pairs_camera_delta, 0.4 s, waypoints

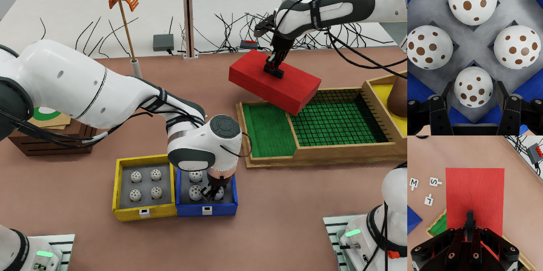R 267 -249 999, -4 59 81, 67 -59 46, 17. L 47 187 864, 0 60 80, 69 -58 43, 57. Camera 869, 0 -60 -80

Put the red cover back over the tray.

R: position x=-59 y=+106 z=-70 rotation rx=+2.0 ry=+24.4 rz=+31.9 grip=-17 | L: position x=-23 y=-52 z=-54 rotation rx=-0.1 ry=-0.9 rz=-0.5 grip=-1
